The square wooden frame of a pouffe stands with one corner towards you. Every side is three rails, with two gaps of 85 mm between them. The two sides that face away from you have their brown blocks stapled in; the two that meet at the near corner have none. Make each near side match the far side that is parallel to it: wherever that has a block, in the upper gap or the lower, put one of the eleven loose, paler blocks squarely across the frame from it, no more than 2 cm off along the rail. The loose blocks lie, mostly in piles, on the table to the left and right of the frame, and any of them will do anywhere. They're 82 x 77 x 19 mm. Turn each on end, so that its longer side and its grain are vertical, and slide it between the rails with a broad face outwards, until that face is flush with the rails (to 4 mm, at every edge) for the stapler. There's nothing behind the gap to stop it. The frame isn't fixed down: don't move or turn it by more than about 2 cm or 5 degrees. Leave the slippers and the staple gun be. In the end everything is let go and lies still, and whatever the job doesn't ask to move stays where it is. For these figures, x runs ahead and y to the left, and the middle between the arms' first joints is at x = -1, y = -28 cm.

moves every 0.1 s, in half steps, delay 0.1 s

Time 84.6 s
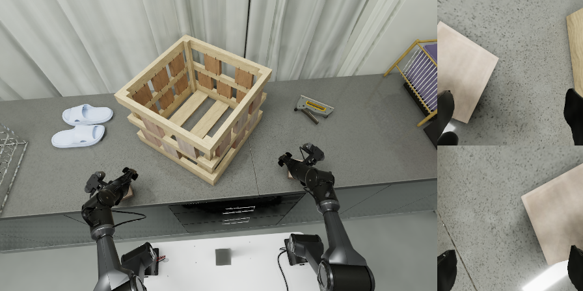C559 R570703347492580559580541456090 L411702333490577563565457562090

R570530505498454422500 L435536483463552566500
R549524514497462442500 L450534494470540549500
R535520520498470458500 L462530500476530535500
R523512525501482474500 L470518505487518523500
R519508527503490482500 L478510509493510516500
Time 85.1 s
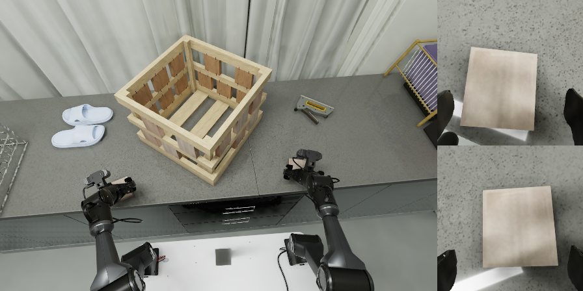C559 R579708343506583556598506480090 L404707328482584552590493543090

R517506527505494486500 L480506509497506512500
R515506527505496488500 L480506509498504510500
R515506527505496488500 L480506509498502510500
R515504527505496488500 L480506509498502510500
R513502523504498492500 L482502509500500508500
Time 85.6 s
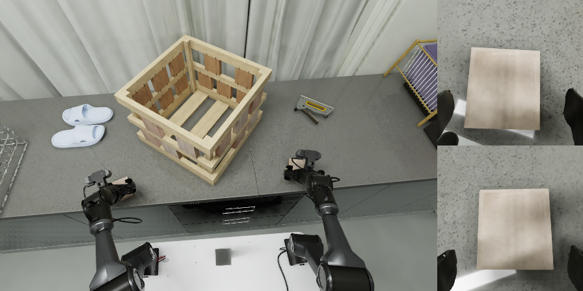C559 R580709345509582556598501483090 L403708328481584550592497540090

R507498516504498496500 L488500509502500506500
R504498510 L494498506
R502498506 L498498504
R502496502
hold
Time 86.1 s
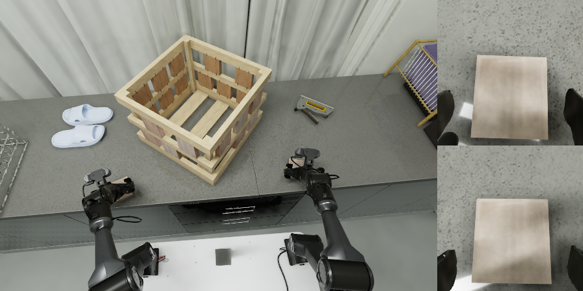C559 R581710346509582557599500484090 L402708329479584550592500540090

hold
hold
hold
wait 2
R499508516504502498500 L498514508502500500500
R499518528508504496500 L495524516504498500500
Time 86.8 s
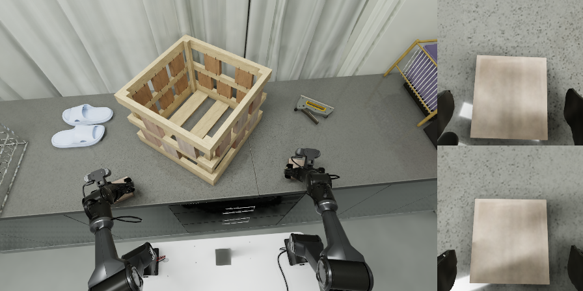C559 R581710347510581557599499484090 L402709329478583551592500540090

R499518526508504498500 L495524514
R501524522 L495524514
R501528518 L495522514
R501528516 L495520514502498500500
R503524514 L497518512
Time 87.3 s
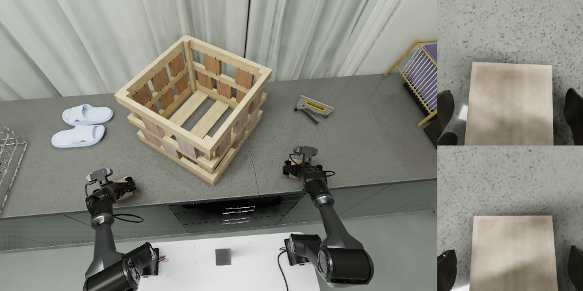C559 R581713352511579560598499482090 L400713332478583552591499540090

R502520510 L498514508
R504518506 L498512508
R504518506 L496514508
R504518506 L496514508
R504518506 L496514506
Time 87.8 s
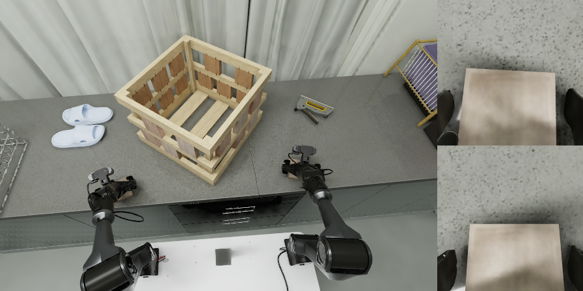C559 R582716355511579560598499483090 L399717335477583552591499541090

R502514502 L498508504
R502508500
R502506498
R500504496
R500504496
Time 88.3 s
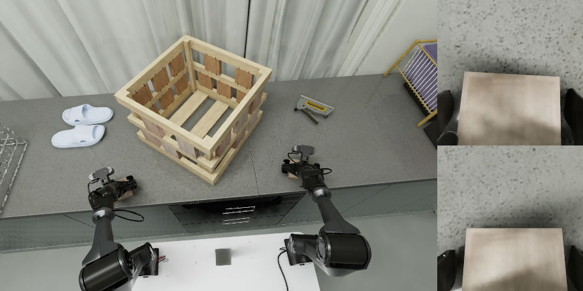C559 R582718356511579560598499482090 L399718335477583552591499542090

R500504496
R500502496
hold
hold
hold
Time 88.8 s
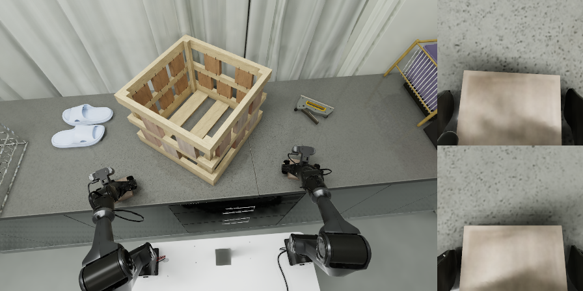C559 R582719355512580559598499482090 L399718335478583552591499541090

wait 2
R500498500500500500470 L500498500502500500471
R500498500500500500470 L500498500502500500471
R500498500500500500484 L500498500500500500484
R500498500500500500484 L500498500500500500484
R500498500500500500484 L500498500500500500484
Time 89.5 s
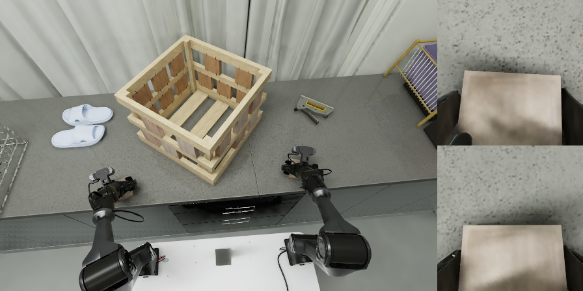C559 R582719355512580559598499482077 L399718335478582552591499541077

R498488500502504504490 L500488500504494496490
R498476500504508508490 L502476500508490494490
R484466499511524527490 L516466501521472477490
R470460501516536547490 L530462503534458461490
R446458500517546569490 L554462504543446442490
R424456497516548583490 L572466505547444428490
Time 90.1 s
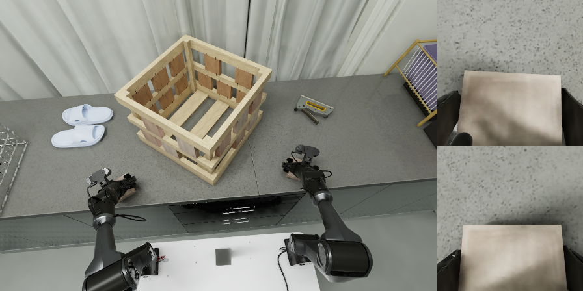C559 R579714354507577563592519466077 L404712335480577560579477556077

R408458496510548591490 L588468508548446420490
R400460495506546592490 L596468510546450414490
R394464493498540594490 L602468513540456410490
R392464493494538594490 L604470513534462405490
R390466493484534593490 L606472513524468403490
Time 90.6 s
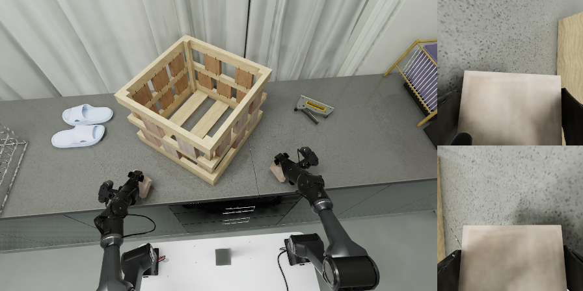C559 R561708352484573566555562444077 L422706336495565576534429562077

R388466495478532593490 L606474511517472399490
R386466493470530593490 L608476511505476396490
R386470493464528592490 L608480511497478396490
R386476491456528590490 L610480511487480395490
R384478491450526588490 L610484509477482395490
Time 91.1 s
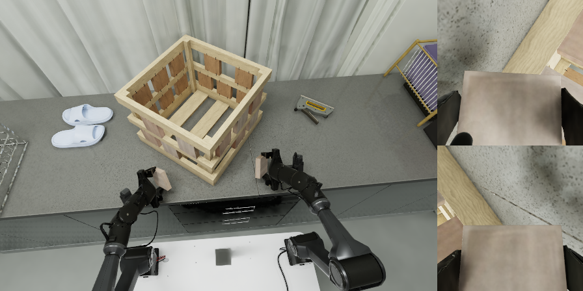C559 R540702350457565562496568426077 L444701338520552583470423556077

R386478491442524585490 L608488509467482396490
R386478491438524585490 L608488511461482398490
R398480491440520577490 L597488514458480406490
R408482490443518569490 L587488514458480416490
R428482491456512552490 L566488511465486436490
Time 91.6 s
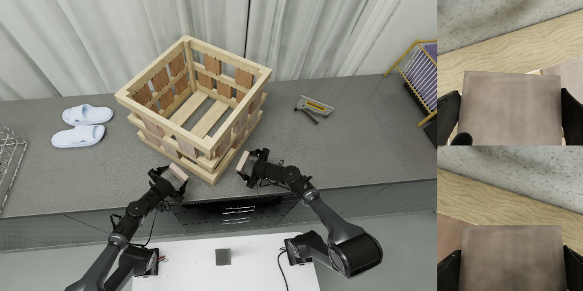C559 R521699350437557552453525416077 L463699340540548578423471557077

R442482491466506541490 L552492508474492453490
R458484492481500527490 L538494504483500471490
R470486491487496519490 L532496499491504484490
R474486489491494514490 L528494497494508490490
R476486489493492512490 L526494495494508490490
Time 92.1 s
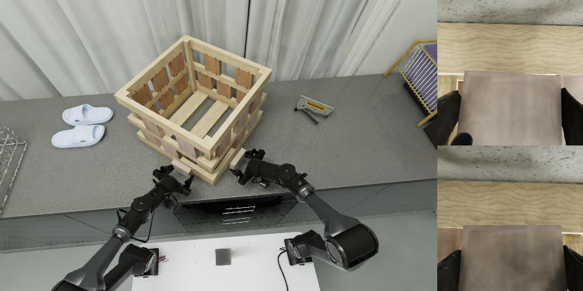C559 R516699351432554550443505418077 L467699342543548577414495551077

R476486489493492512490 L526492495494510490490
R476486489493492512490 L526494495496510492490
R479488487495492512490 L522496495496510494490
R483492487496492508490 L516498495498506496490
R488496491498494504490 L510498496
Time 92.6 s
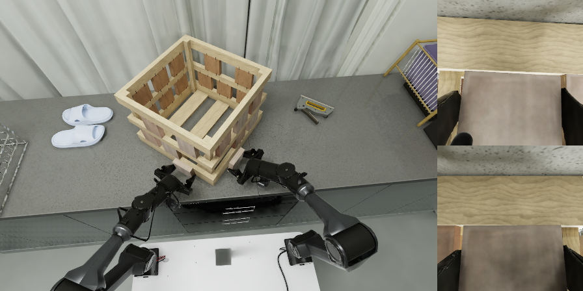C559 R514697350430552548444500417077 L469698342546548575415499552077

R494498496 L504498498
hold
hold
hold
hold
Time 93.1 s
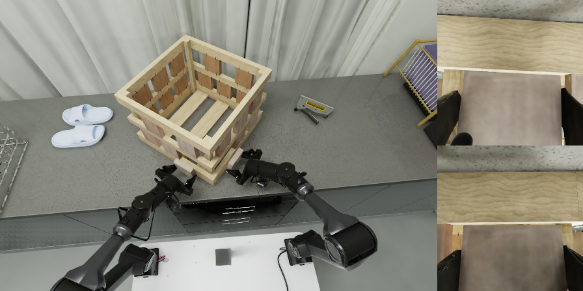C559 R513697349428552546446499416077 L470698342547548575415500553077

R494500504 L506500504500506500490
R486502509 L512500509500512500490
R479502515 L517498513500516500490
R479500519502504498490 L515498515498516500490
R487498515 L510498510498512498490
R489498516502506500490 L508500508498508498490
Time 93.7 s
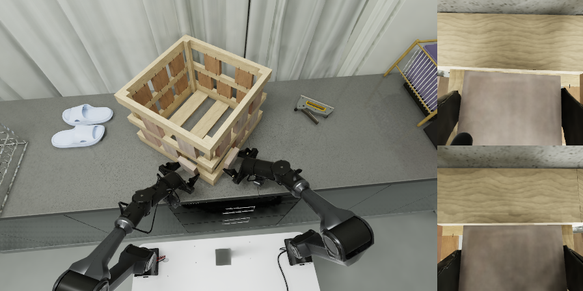C559 R509697351428553545447500415077 L473698344553548570420500561077

R489498516 L506500508
R493496514 L504498506
R498498510 L502498504
R500498508 L502500504
R500504508 L502506502
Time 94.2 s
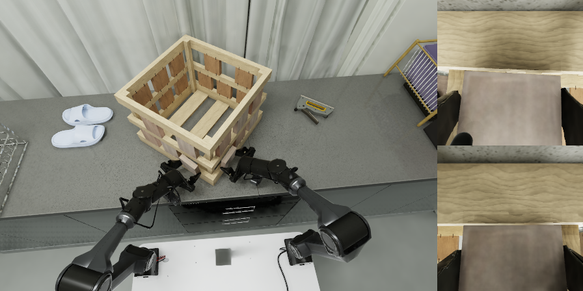C559 R507698352428553545446499416077 L474698345555549568422500563077

R502508506 L500510502
R504508506 L498510500
R506510504 L498512498
R506514500 L498516498
R506514498 L498516498
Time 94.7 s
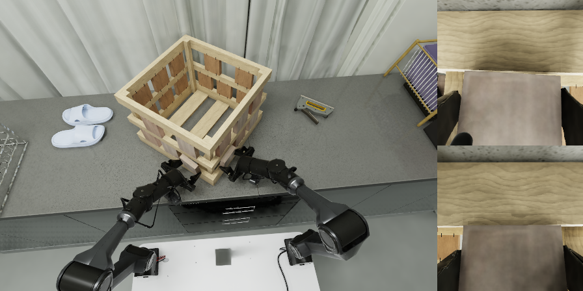C559 R506699353428552546446499416077 L475699346555548568422499563077

R506510498 L498514496
R506506498 L498510496
R506508498 L498508494
R506508498 L498506494
R506508498 L498506494
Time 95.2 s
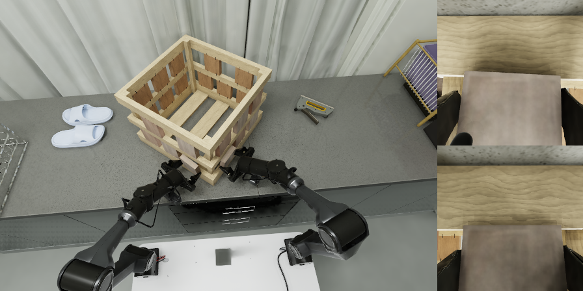C559 R506699353428551546446500416077 L474700346555548568422499563077

R504506498 L500504494
R504506498 L500504494
R504506498 L500504494
R504506498 L500504494
R504506498 L502504494
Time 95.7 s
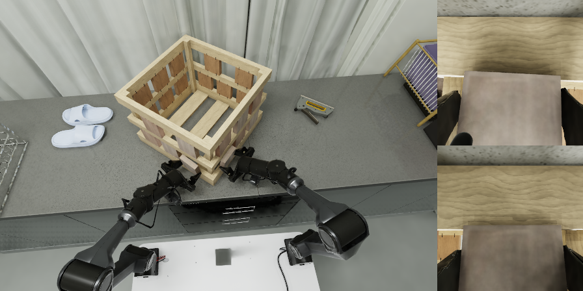C559 R506699353428551547445500416077 L474700346555548568422500563077

R502506498 L502504496
R502506498 L502504498
R502504498
R502504498
R502504498
R502504498
R500504498
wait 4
R498502500 L502502502
R494502504 L504500504
R492502506 L504500508
R490500508 L506500510
R488500509 L509500512
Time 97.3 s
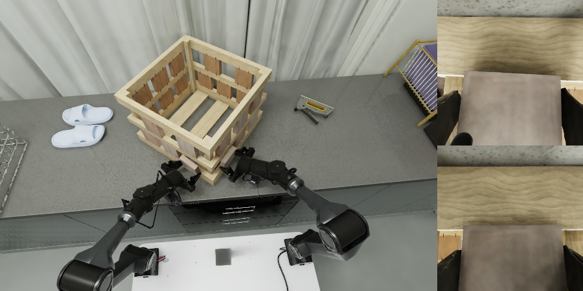C559 R507699353428551547445500416077 L474700346555548568422501562077

R487500511 L507500512
R485500511 L507500512
R485500511496500496490 L505500512498496504490
R485500511494498492490 L505502514496492506490
R483502513493498488490 L505502514494488508490
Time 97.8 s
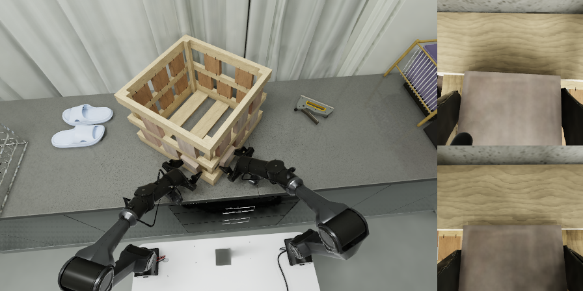C559 R506699354429553547445500417077 L476700347554548569421501561077

R483502513491500486490 L505502516492486510490
R485502511492500490490 L503502516492486510490
R490502510496500494490 L503502516492486510490
R492502508 L501502512496492508490
R492502508 L499500512500494504490
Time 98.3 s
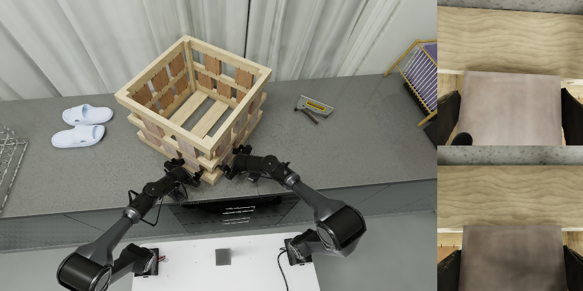C559 R505699354433559544445500416077 L477700348548555569417502556077

R492502508 L498500510
R492502508 L498500510
R494502506 L500500510
R496500504 L498500510
R496500504 L498500508
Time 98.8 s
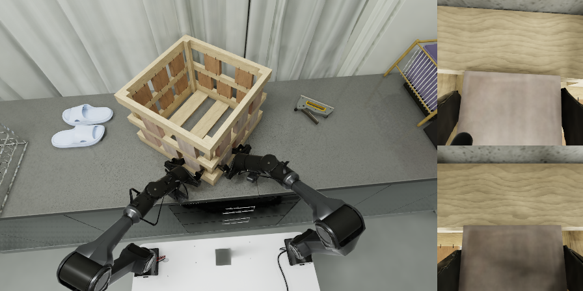C559 R504699355433560544445500416077 L477700349547555569417502555077

R498502504 L498500506
L498500506
L498500506
L498500504
L498500504
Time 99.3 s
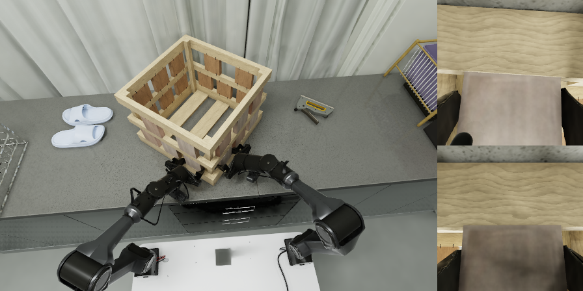C559 R504699355433560544445500416077 L477700349547555569417501555077

L496500504
L496500502
L496500502
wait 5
R498500502500500500514 L498500502500500502514
R498500502500500500514 L498500502500500502514
R500500502500500500510 L498498502502500500510
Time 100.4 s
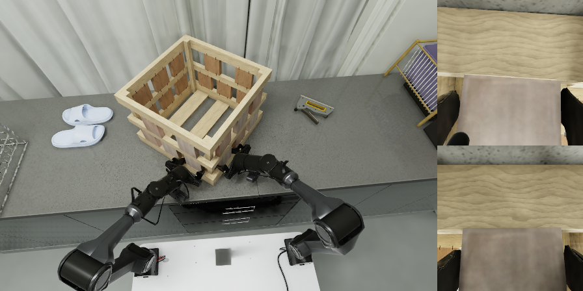C559 R504701355433561543446499416085 L477702349546557568417502555084

R500480504506502504500 L500484502506500500500
R500482504506502504500 L500484502
R500482502 L500484502
R516484491 L489484487
R531484481 L479484473
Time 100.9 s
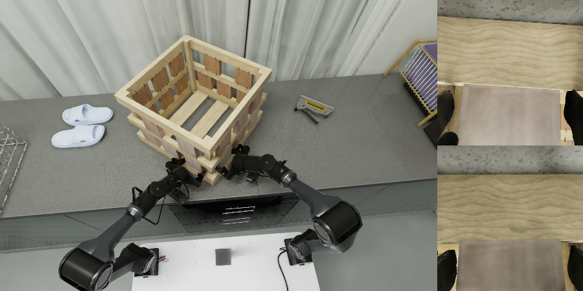C559 R504702354433561542446499416090 L477702349546557568416502555090

R539486476 L474488463
R541490478 L476494461504502498500
R535492480 L480494465
R529494483 L483496471
R519494489 L491496482
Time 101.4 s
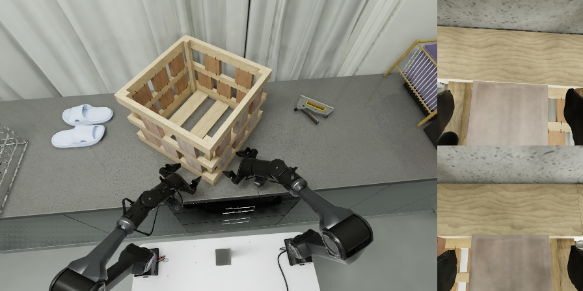C559 R511700350433560543446500416090 L472701342546555570416501555090

R516496491 L493498486
R516498493 L493498486
R516498491 L491500484
R516498491 L491500484
R516498491 L491500486
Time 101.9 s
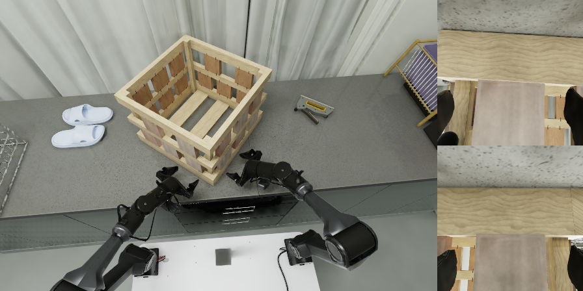C559 R514699348433560544446500416090 L470700338547554570417501555090

R512500495 L494500490500502500500
R506502496 L496500494
R504502500
hold
hold
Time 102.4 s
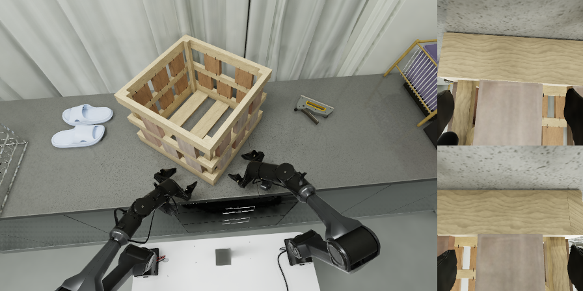C559 R516699347433560544446500416090 L469700337548554570417501556090

hold
hold
hold
hold
hold
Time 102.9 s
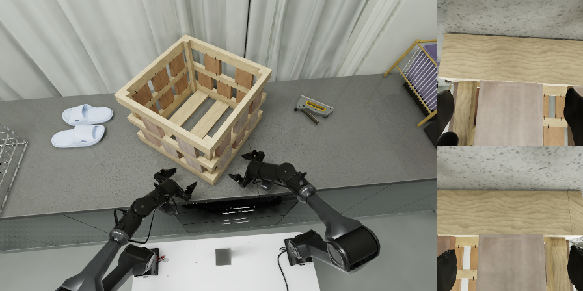C559 R516699347433560544446500416090 L469700337548554569417501556090

hold
hold
hold
hold
hold
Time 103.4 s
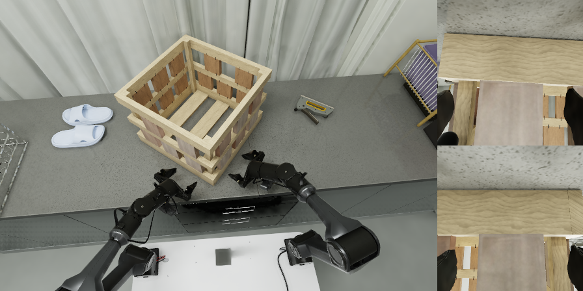C559 R516699347433559544446500416090 L469700337548554569417501556090

hold
hold
hold
hold
hold
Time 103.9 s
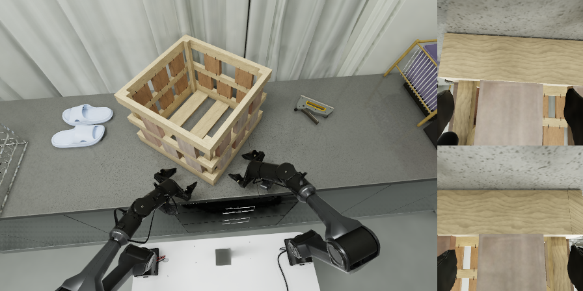C559 R516699347433559544446500416090 L469700337548554569417501556090

done
